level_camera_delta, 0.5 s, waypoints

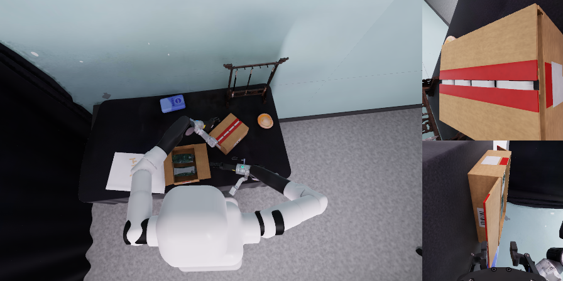R -2 1188 282, -96 20 21, -21 -98 -1, 35. L 8 1190 537, 62 70 34, -49 69 -53, 70. Camera 1264, -1 94 34, 100 1 0

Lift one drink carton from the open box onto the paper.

R499504504503499501501 L375456388459460509500
